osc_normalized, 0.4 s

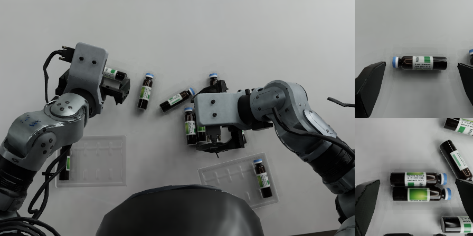R 227 -37 36, -3 69 -73, 100 0 -3, 80. L 330 126 38, 62 -25 -74, -38 -93 0, 79. Camera 118 11 723, 18 -1 -98, -8 -100 0

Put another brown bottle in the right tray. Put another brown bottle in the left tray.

[0.009, -0.027, -0.002, -0.006, -0.006, -0.008, -0.96, 0.009, -0.007, -0.003, -0.005, 0.017, 0.000, -0.95]
